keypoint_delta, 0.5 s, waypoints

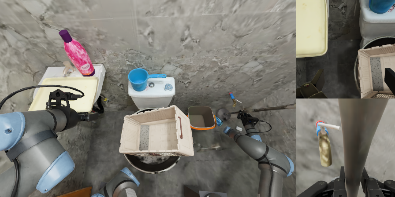R 893 1144 476, 16 25 95, 99 -5 -15, 25. L -295 510 209, 5 87 48, 100 -3 -5, 87. Camera 1538, -3 87 49, 100 3 0

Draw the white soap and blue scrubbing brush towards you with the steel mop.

R452502488489493498441495511
